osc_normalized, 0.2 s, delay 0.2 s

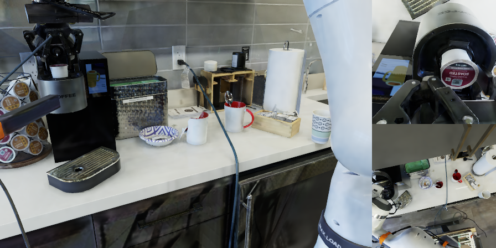R 588 466 326, 29 3 -96, -14 99 -1, 50. Camera -249 437 451, 86 -36 -36, -38 -92 0

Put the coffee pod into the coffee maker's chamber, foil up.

[0.000, 0.000, -0.008, 0.000, 0.000, 0.000, 0.66]
